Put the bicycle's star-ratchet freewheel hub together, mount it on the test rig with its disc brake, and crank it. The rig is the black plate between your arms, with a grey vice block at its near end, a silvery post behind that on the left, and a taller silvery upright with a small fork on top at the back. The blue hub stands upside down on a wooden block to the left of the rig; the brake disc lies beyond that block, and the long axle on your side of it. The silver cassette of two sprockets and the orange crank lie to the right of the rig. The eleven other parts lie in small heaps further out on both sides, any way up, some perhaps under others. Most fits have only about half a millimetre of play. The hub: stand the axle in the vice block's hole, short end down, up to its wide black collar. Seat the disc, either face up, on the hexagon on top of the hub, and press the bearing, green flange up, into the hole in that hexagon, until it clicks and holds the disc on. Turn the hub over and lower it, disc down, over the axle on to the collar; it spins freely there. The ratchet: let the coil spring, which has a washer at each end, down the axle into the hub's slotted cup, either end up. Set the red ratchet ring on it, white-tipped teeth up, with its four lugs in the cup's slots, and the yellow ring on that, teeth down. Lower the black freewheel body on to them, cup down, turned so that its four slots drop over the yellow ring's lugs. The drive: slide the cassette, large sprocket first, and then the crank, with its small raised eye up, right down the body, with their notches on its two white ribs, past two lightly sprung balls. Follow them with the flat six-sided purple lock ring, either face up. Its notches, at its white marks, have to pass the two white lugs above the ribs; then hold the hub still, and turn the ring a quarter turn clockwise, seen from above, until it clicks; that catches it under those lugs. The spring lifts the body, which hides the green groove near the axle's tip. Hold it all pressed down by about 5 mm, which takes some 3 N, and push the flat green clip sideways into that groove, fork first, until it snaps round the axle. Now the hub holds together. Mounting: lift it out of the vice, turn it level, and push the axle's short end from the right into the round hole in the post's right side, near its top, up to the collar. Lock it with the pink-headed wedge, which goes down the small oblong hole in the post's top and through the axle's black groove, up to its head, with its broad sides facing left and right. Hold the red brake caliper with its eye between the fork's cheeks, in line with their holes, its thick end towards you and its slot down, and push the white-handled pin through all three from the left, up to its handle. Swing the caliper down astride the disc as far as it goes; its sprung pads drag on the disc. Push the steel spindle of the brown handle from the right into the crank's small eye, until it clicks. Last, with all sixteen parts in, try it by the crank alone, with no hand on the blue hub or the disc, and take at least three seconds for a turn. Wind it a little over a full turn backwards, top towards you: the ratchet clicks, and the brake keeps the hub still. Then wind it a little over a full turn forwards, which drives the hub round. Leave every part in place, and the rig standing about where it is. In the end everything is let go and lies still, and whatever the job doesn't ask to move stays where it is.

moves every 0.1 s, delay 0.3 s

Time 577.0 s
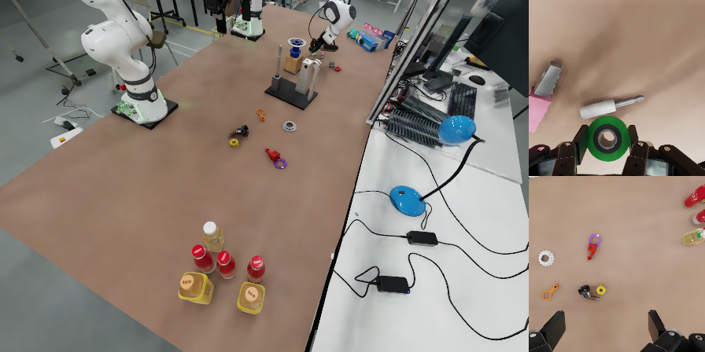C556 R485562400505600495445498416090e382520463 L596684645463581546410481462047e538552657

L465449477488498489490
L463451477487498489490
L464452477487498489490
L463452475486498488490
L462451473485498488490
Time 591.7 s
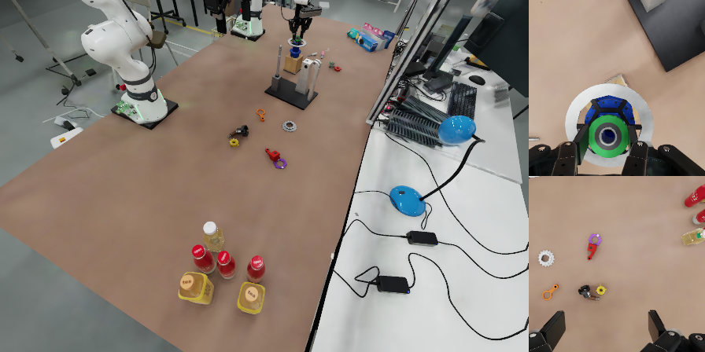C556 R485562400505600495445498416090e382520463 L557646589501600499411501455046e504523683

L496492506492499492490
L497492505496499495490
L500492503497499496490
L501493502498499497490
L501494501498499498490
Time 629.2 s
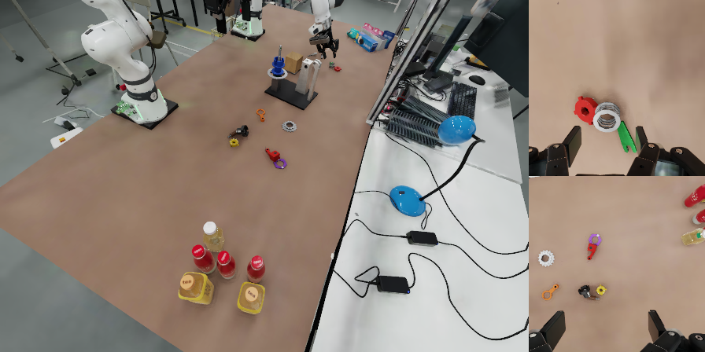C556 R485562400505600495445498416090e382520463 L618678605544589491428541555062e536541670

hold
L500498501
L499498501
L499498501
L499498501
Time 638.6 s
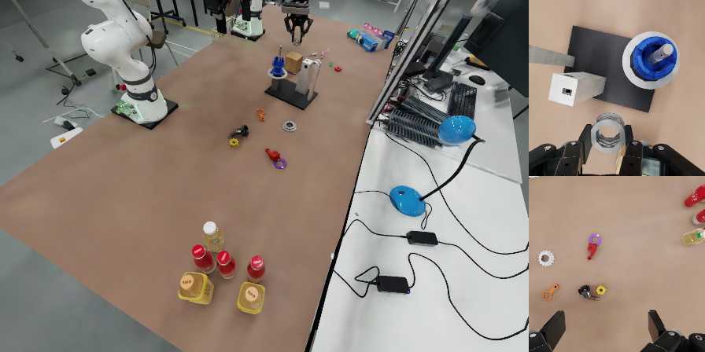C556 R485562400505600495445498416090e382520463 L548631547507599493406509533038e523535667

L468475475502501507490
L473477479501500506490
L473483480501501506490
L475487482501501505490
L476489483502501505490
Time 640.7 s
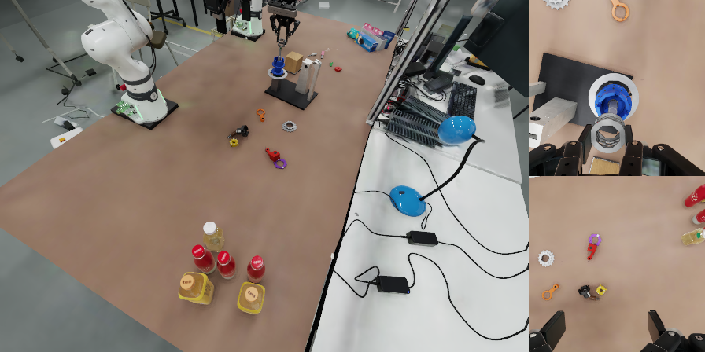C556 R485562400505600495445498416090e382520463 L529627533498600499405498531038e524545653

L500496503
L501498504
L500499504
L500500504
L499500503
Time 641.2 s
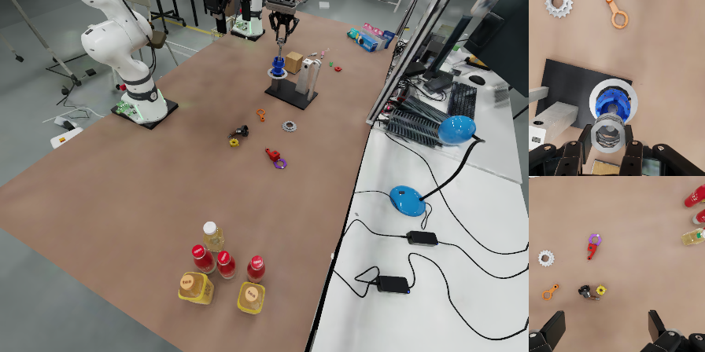C556 R485562400505600495445498416090e382520463 L528624531498600498405499532038e523545652

L499500502
hold
hold
hold
hold
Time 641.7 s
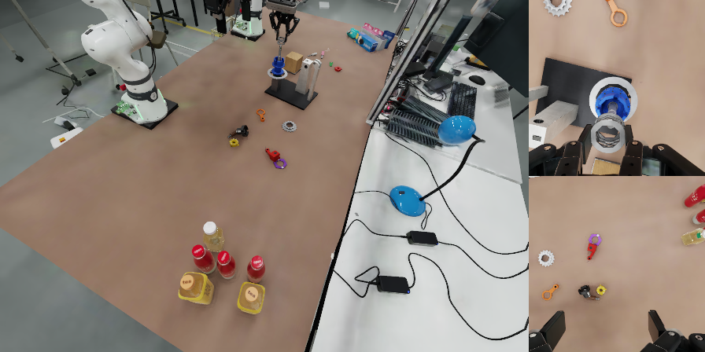C556 R485562400505600495445498416090e382520463 L528624532498600498406498533038e523545652

L500503501501500499490
L499505501501500498490
L499507501502500497490
L499508501502500496490
L500507500502500496490
L502505499501500497490
L503504498
L504503498
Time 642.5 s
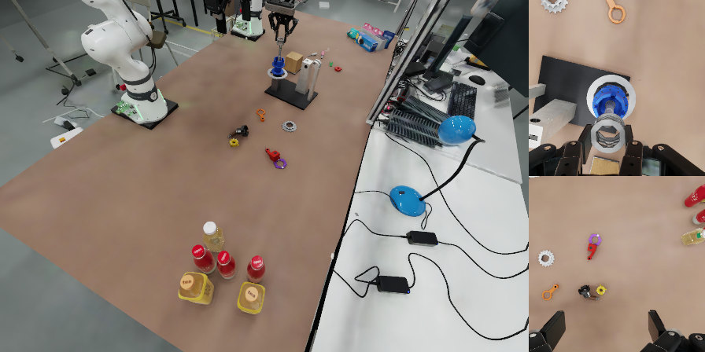C556 R485562400505600495445498416090e382520463 L527625533498600500406498533038e522545652

L504505498
L504507498
L503509498
L502511498
L501514497
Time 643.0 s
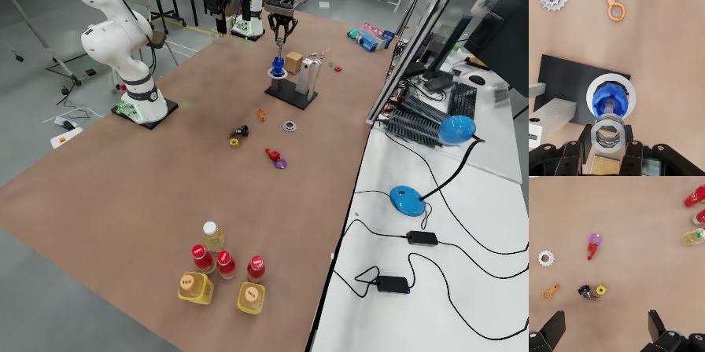C556 R485562400505600495445498416090e382520463 L527626533499600501406499534038e522545652

L500518496
L500523495
L500527494
L500530493
L499531493
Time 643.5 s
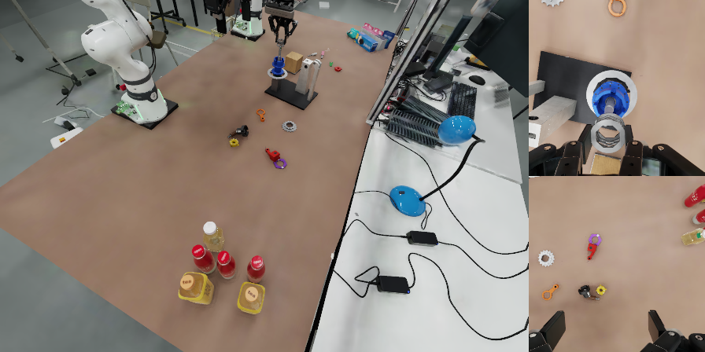C556 R485562400505600495445498416090e382520463 L528628534500600502406499534038e522545652

L499532493
L499532493
L499536495
L498532494
L499523493
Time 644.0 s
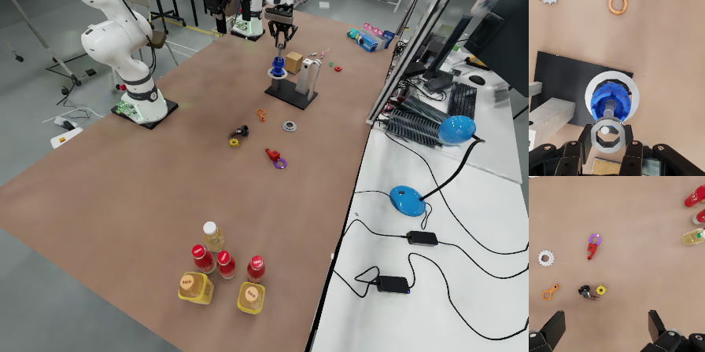C556 R485562400505600495445498416090e382520463 L528633534501600502406500534038e523546651

L499514493498498499490
L499510494498498499490
L499507494498498499490
L499506494497499499490
L499509494497499499490
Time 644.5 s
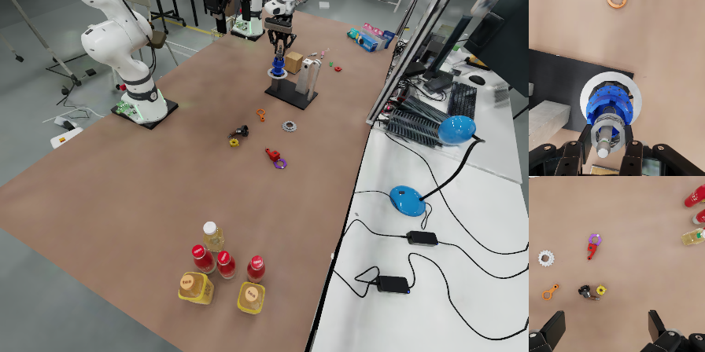C556 R485562400505600495445498416090e382520463 L528641534500600503406499534038e524548650

L499511494498499498490
L499513496
L499513496
L499510495
L499508495
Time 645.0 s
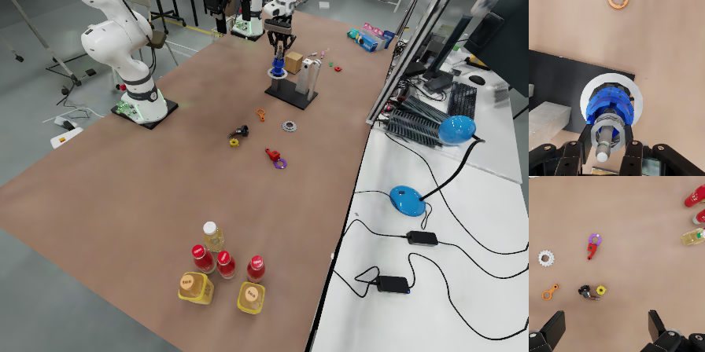C556 R485562400505600495445498416090e382520463 L528642533501600502406500534038e524548649

L499507495
L499507495
L499507495
L499507495
L499507495
L498507497
L498505498
hold
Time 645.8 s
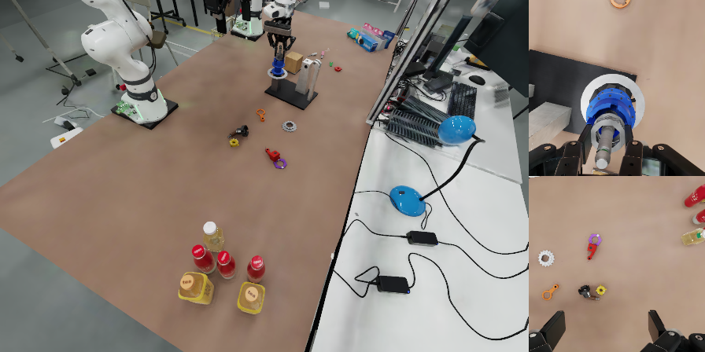C556 R485562400505600495445498416090e382520463 L528644533502600501406501533038e524549649

L501497500
L501497500
L501497500
L501497500
L501497500
L501497500
L501497500
L501497500
L501497500
L501497500500500500514
L500498501500500500514
L500499501500500500514
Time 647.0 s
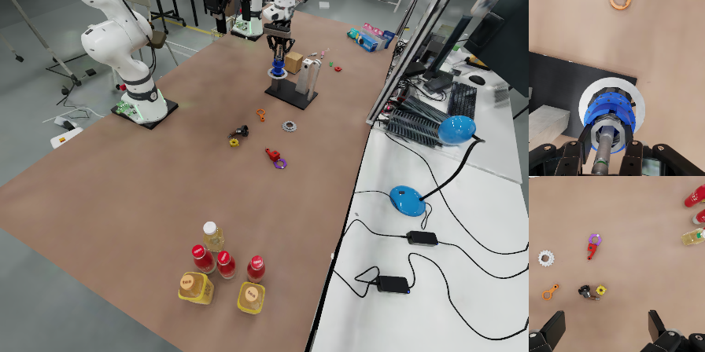C556 R485562400505600495445498416090e382520463 L528646532501600501406501533038e524550648

L500499502500500501508
L500499502
L500499502
L499499502
L499499502
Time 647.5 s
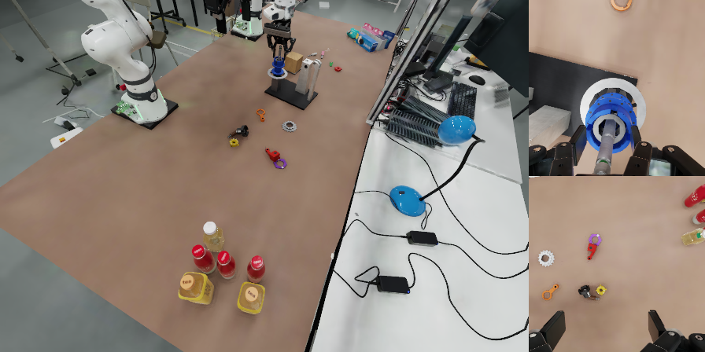C556 R485562400505600495445498416090e382520463 L528645532501600501406501533052e524550649

L499499502
L498500502
L498500502
L498482502501501500514
L499463503501502500514
L513462511502505498511
L526467518502507496500
L535479523503508495500
L538496526504509496500
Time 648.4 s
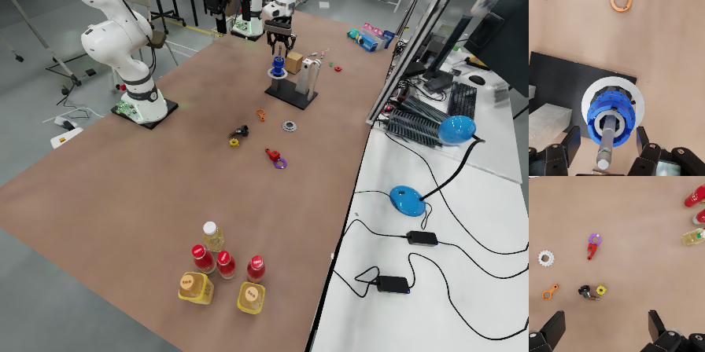C556 R485562400505600495445498416090e382520463 L528641532501600501406501533065e524548650

L539509529505509496500
L539517530505510495500
L530516523504508495500
L531517522503508494500
L533517521502509493500
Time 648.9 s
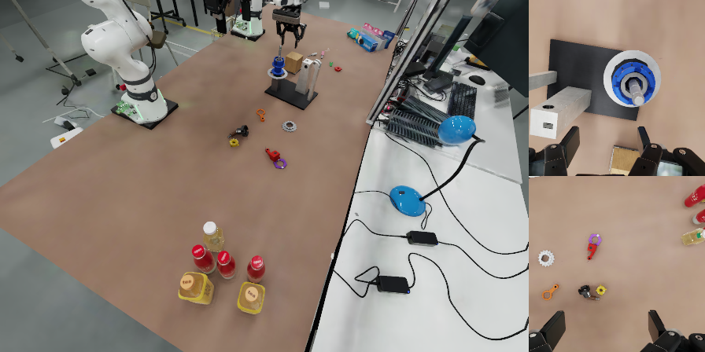C556 R485562400505600495445498416090e382520463 L541634539506600504409504541066e525544655

L539518523502510493500
L533515519502508494500
L534515520502509494500
L536516520502509493500
L539519522503510493500
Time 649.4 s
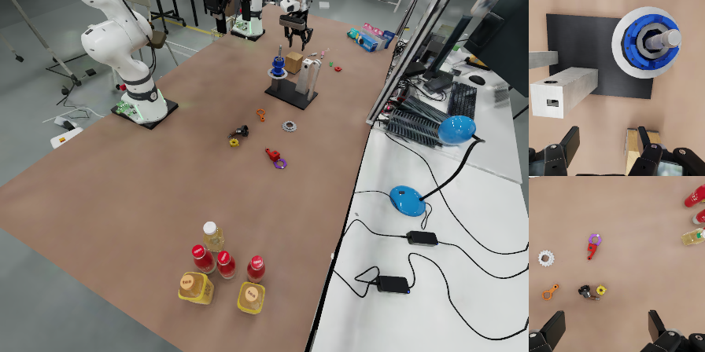C556 R485562400505600495445498416090e382520463 L552640548510599508413505549066e528543658

L531515518502508494500
L532516519502509494500
L534516519503510494500
L538518522503511493500
L531515518503509494500
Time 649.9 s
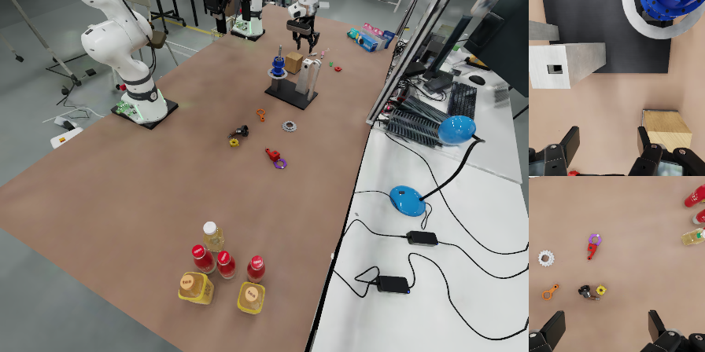C556 R485562400505600495445498416090e382520463 L564646555515598511417506556066e530543660

L532516518503509494500
L534517519503509494500
L537519521503510494500
L530516517503509495500
L531517517503509496500
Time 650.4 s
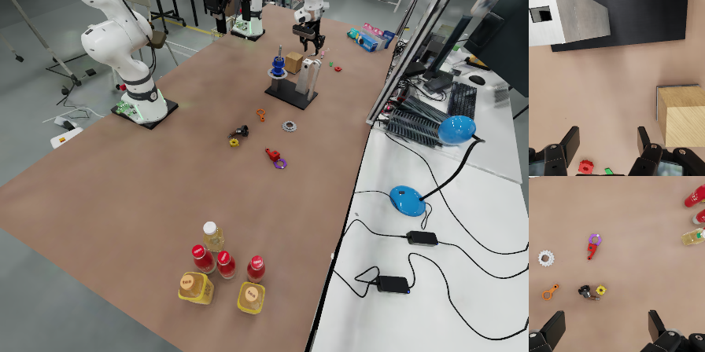C556 R485562400505600495445498416090e382520463 L576652563521597514423507563066e533543662

L533518517503510495500
L537521518504511495500
L528519513503509496500
L529521513503509497500
L531522513504510497500
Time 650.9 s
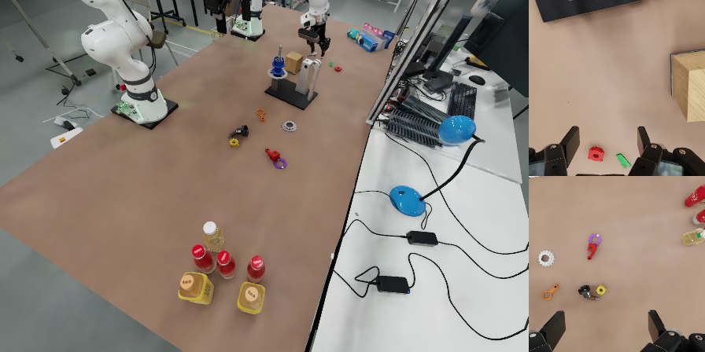C556 R485562400505600495445498416090e382520463 L588657571527595516429508570066e535544664

L536524516504511496500
L528521511503509497500
L529522512503509497500
L531523513504509497500
L536524515505510496500
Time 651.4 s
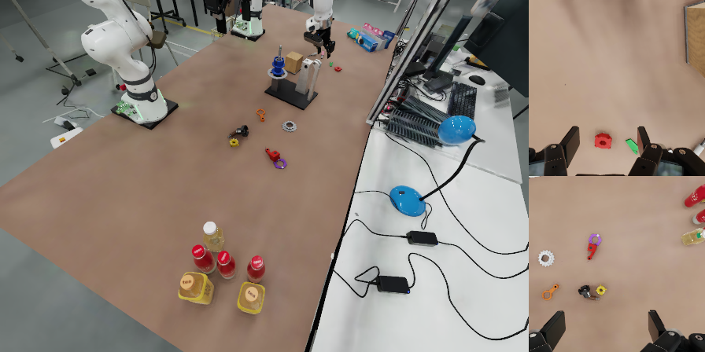C556 R485562400505600495445498416090e382520463 L599662579532593519435506576066e538545665

L530522511504509497500
L531523511504509497500
L534523511504510497500
L536523512504510497500
L532522509504509497500
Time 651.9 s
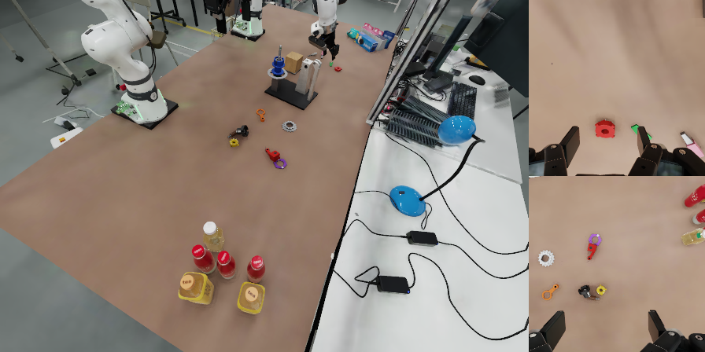C556 R485562400505600495445498416090e382520463 L610668586536591522441504581066e541548666

L528522505503508498500
L524522501502507498500
L521521498502507498500
L518520497502506498500
L516518495501506498500
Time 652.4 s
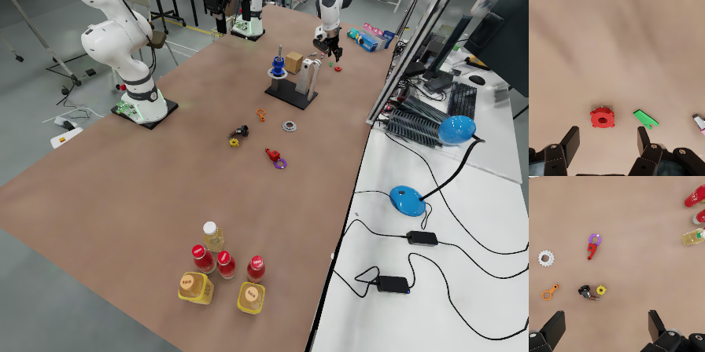C556 R485562400505600495445498416090e382520463 L620673593540588524447501584066e545551666

L515516494501506498500
L514514494501505499500
L514514495501505499500
L513514495501505499500
L512514494501505499500
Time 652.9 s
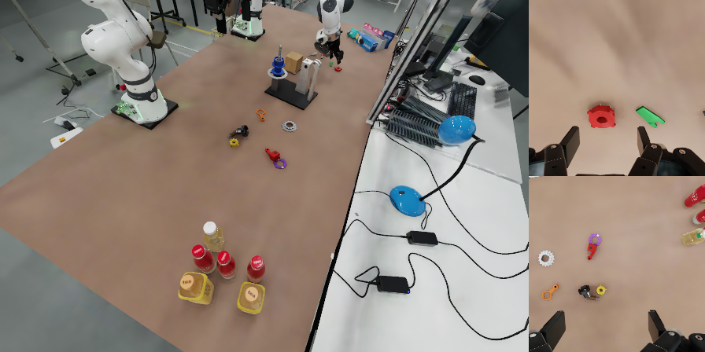C556 R485562400505600495445498416090e382520463 L624677596542587525449500586066e547553666

L510512493500505499500
L509510492500504499500
L508509492500504499500
L507508492500504499500
L507508492500504499500
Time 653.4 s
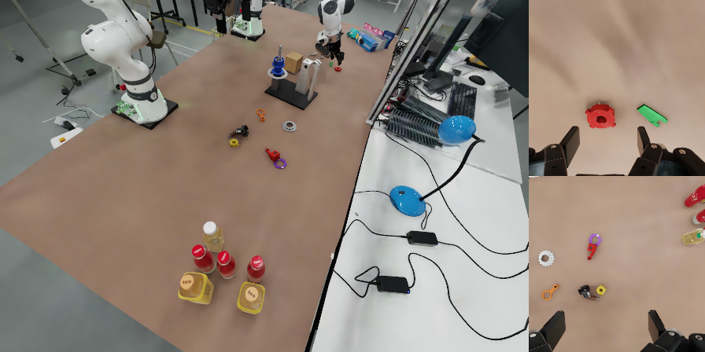C556 R485562400505600495445498416090e382520463 L627679597542587525450499587066e548555665

L506509492500504499500
L505508493500503499500
L503506495
L502503496
L501500497
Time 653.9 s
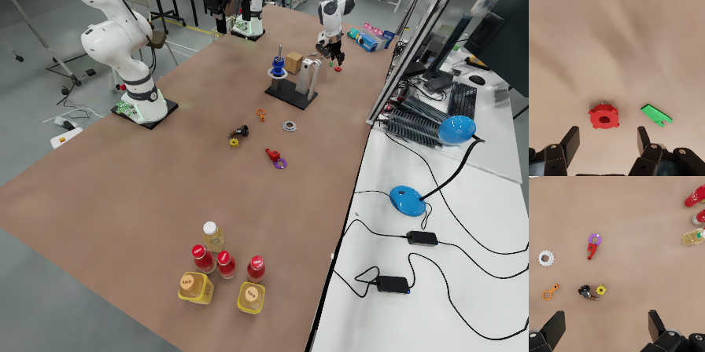C556 R485562400505600495445498416090e382520463 L628680596543587524452499588066e548556665

L500498498
L499497499
L499498501
L499498502
L499499503
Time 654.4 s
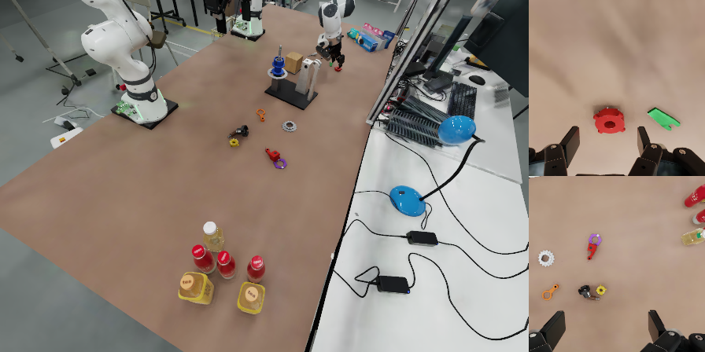C556 R485562400505600495445498416090e382520463 L629682594544587523453500589066e549557664

L499499503
L499499502
L499499502
L499498502
L502502503496496506500
L506505504492493513500
L511508505489491519500
L515511504486490522500
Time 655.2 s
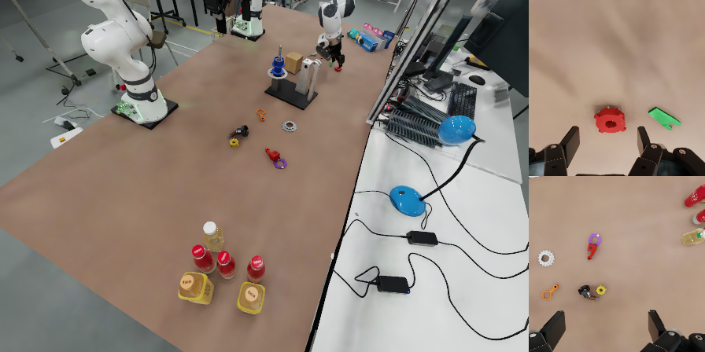C556 R485562400505600495445498416090e382520463 L629682594544587524453500588066e550558664

L514517501488493517500
L509522497491496511500
L503524492494498507500
L498522489496499505500
L498517488497500504500
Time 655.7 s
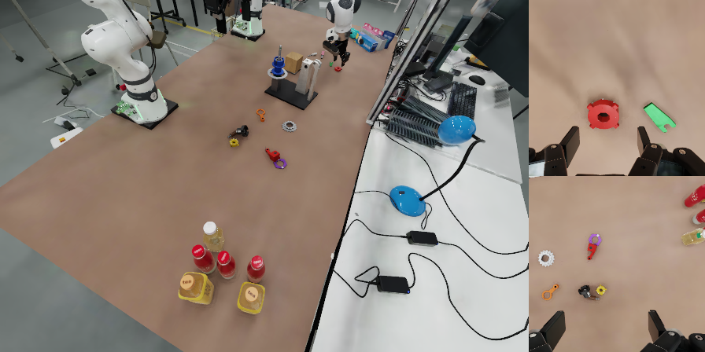C556 R485562400505600495445498416090e382520463 L633683599526595519444499583066e554559669

L500514490497500503500
L502511492497500502500
L503511493497500502500
L503511494497500502500
L503509494
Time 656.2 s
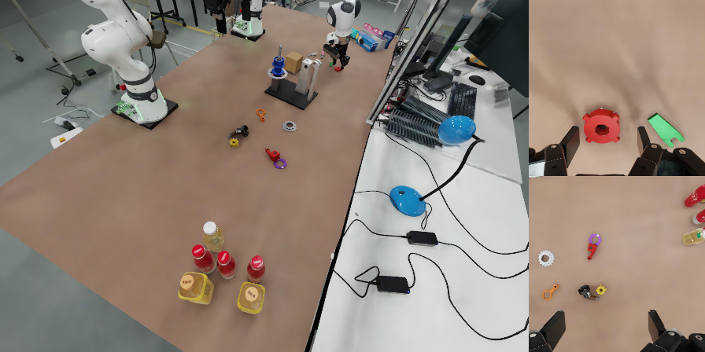C556 R485562400505600495445498416090e382520463 L633689599523596517444499583066e557564670

L504507495
L504505495
L504504496
L503504496498500501460
L503505496498500501460
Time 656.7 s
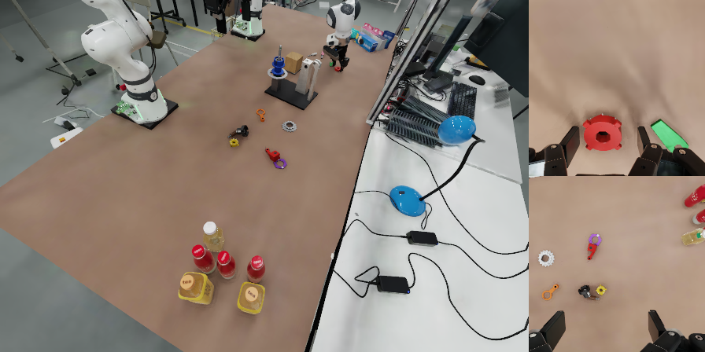C556 R485562400505600495445498416090e382520463 L633691598522596516444499583066e558565670

L502505496498500501460
L501504497499500501460
L500502498499500501460
L499502499499500501460
L498502499500499501461
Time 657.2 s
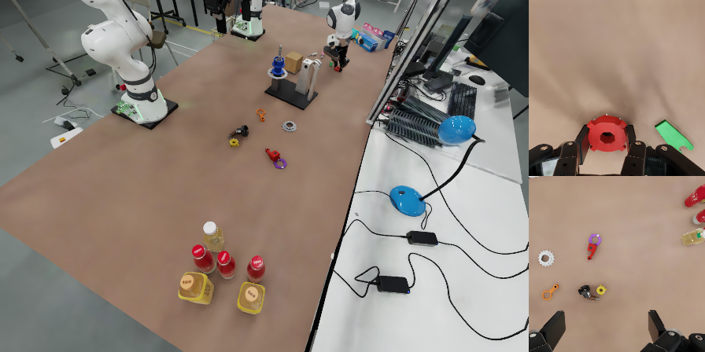C556 R485562400505600495445498416090e382520463 L634691597522596515444500583041e558566670

L498502499500499501460
L498502499
L497502500
L497502500
L497502500
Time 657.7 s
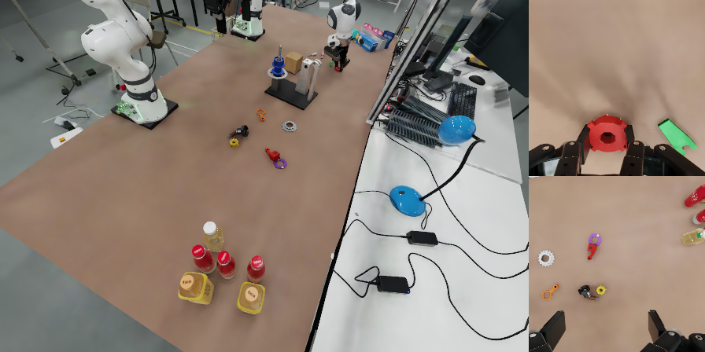C556 R485562400505600495445498416090e382520463 L635691597522596515444500583040e558566670

L497502500
L497502500
L497502500
L497502501
L497502501
L498502501
L498502501
L498502501
